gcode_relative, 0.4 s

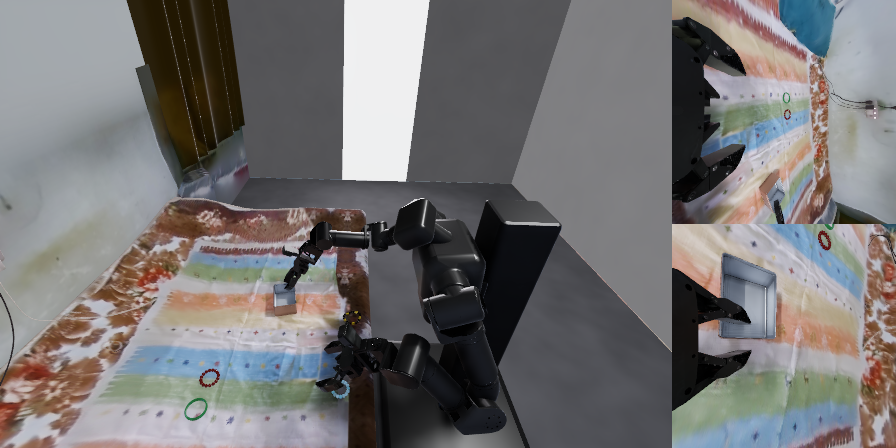R 602 -329 62, 56 18 -81, 26 -96 -3, 22. L 382 230 244, 83 -11 -55, -13 -99 0, 82. Camera 283 825 1173, 5 -84 -54, -100 -6 0

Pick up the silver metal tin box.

T1 G91 G1 X-1.2 Y0.3 Z7.4 A0.0 B0.0 C-0.1 S0.0
